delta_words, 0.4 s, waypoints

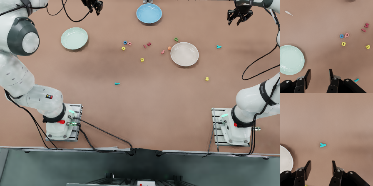R 570 940 832, 1 100 -3, 100 -1 -6, 49. L -272 851 845, 0 100 -2, 88 -1 -47, 44. Camera 1174, -1 93 37, 100 1 0

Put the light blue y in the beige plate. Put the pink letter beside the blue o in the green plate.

R left 6 down 138 near 8 tipaway 2 cw 5 open 1 L right 124 down 117 away 9 tipaway 1 cw 24 open 1
